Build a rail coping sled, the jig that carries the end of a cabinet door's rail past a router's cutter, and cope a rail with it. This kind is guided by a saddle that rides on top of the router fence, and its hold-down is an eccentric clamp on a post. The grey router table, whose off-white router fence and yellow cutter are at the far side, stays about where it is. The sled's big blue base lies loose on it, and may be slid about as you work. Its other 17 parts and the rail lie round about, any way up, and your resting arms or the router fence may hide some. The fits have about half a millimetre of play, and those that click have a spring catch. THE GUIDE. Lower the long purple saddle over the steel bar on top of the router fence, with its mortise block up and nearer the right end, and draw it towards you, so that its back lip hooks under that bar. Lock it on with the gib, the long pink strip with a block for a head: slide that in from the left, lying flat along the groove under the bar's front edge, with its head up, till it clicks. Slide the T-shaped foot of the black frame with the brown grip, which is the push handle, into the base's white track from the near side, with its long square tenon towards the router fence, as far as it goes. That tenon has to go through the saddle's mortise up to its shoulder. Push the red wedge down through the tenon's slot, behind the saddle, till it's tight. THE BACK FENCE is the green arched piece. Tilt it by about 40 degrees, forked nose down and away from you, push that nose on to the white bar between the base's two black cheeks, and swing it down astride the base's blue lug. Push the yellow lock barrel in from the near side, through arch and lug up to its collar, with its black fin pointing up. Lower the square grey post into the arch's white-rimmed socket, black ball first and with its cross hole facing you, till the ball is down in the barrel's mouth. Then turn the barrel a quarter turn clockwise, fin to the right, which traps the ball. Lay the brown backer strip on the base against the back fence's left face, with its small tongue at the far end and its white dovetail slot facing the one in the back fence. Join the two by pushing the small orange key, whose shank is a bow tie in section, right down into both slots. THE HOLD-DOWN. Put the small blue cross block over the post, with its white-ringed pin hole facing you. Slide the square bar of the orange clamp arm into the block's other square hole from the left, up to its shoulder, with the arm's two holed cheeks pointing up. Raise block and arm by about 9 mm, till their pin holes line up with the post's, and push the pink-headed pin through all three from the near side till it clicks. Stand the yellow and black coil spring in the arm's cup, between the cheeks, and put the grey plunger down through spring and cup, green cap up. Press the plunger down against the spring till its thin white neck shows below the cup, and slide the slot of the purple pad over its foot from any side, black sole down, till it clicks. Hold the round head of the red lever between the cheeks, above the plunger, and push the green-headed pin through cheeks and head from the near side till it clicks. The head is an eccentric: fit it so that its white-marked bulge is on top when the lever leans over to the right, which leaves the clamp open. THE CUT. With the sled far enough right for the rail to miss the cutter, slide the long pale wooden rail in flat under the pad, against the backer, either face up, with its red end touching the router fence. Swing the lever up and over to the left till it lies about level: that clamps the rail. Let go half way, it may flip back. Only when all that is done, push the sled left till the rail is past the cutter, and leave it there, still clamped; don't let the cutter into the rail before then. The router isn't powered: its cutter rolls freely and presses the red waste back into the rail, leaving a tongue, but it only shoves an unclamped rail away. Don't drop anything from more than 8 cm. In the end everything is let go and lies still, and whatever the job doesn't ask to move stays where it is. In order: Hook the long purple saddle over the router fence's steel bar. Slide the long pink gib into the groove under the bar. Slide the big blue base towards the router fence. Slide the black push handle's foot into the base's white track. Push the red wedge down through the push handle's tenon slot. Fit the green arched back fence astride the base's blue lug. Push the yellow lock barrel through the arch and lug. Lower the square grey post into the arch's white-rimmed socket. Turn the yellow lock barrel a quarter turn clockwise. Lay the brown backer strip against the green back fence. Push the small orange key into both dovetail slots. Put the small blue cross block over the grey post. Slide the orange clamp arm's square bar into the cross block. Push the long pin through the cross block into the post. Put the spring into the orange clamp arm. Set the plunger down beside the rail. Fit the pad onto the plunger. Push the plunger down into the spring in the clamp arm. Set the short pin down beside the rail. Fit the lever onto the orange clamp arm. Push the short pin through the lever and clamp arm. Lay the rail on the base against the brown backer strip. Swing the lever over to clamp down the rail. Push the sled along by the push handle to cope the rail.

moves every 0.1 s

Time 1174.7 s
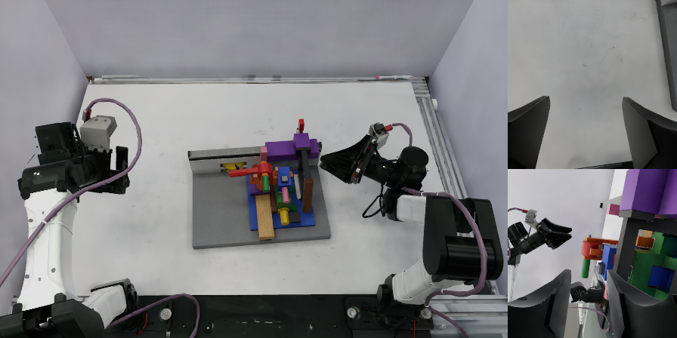C558 R542694374415502552512598516036 L417692360510577563599501484074

R506515496491493508500
R505515497492493507500
R505515498493494506500
R504514498494495505500
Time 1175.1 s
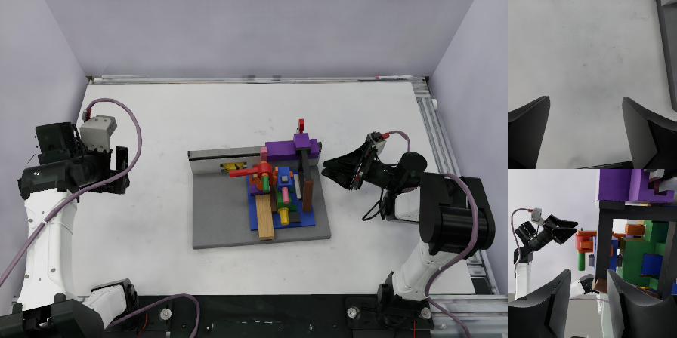C558 R544701373412502547504600504036 L417692360510577563599501484074

R503512499496495505500
R502509500498496503500
R502507500499497503500
R501502501
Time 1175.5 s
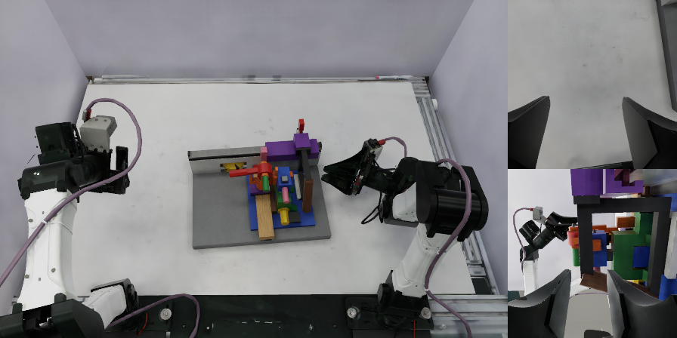C558 R545706373410501544500600497036 L417692360510577563599501484074

R498498503
R495496505
R493496506
R493496507
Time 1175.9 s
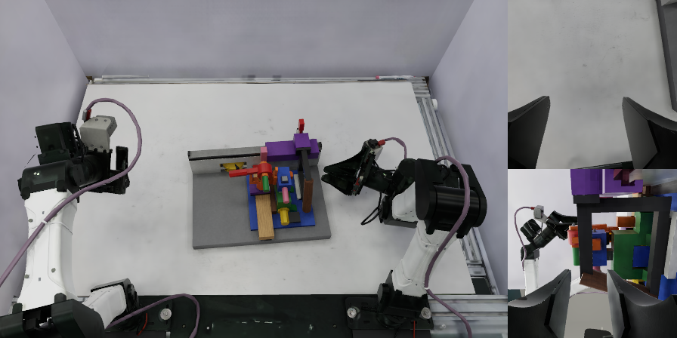C558 R545706373410500544499600498036 L417692360510577563599501484074

R492497508
R492497509
R494497510
R496496510
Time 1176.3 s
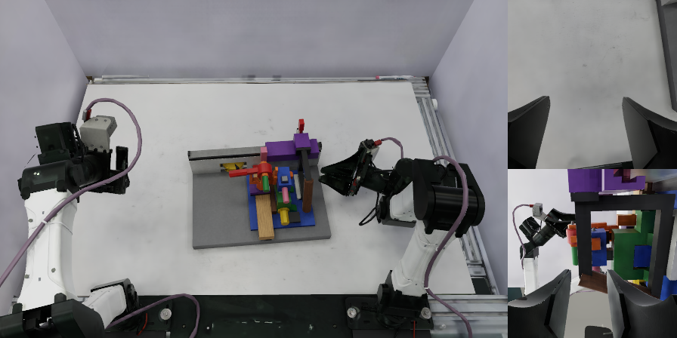C558 R543706372410500543499600497036 L417692360510577563599501484074

R498496511
R498496510
R498496510
R498496510
R498496510
R498495510
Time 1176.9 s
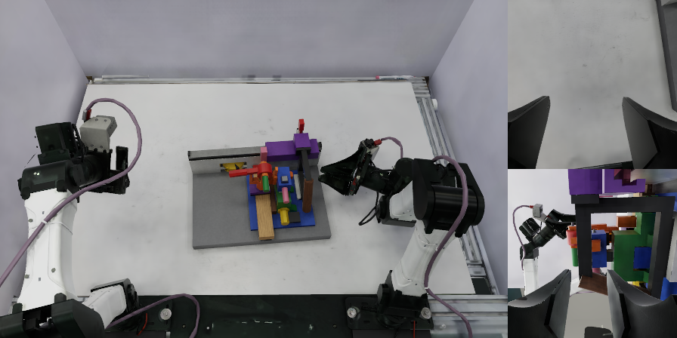C558 R543706373410500543499600498036 L417692360510577563599501484074

R498496509
R499497506
R499499503
R499499503
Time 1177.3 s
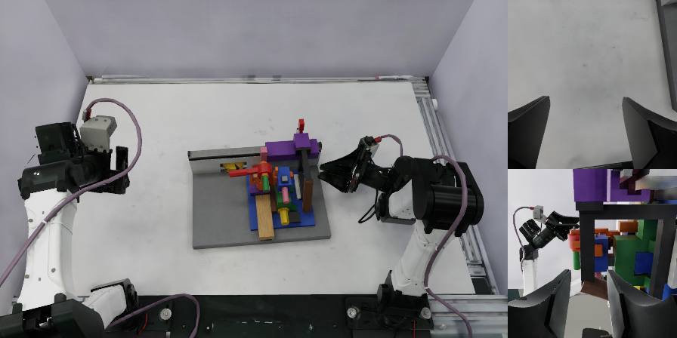C558 R542705374410500544499600499036 L417692360510577563599501484074

R499499503
R499499502
R499499502
R499499502
R499499502
R499499502
R500499502
R500499502
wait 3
R492499504
